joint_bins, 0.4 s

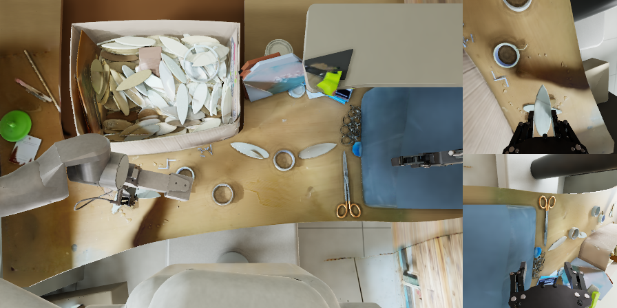R joints 92 94 -112 -92 -106 -68 -49, 285 -387 126, 1 58 -81, -4 81 58, 68. L joints -103 63 129 -132 -21 52 -53, 228 221 82, -10 1 -99, -98 16 10, 29. Camera 152 1 988, 17 0 -98, 0 -100 0

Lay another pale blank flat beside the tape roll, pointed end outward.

128 128 128 128 128 128 128 254 120 93 110 129 135 105 99 59
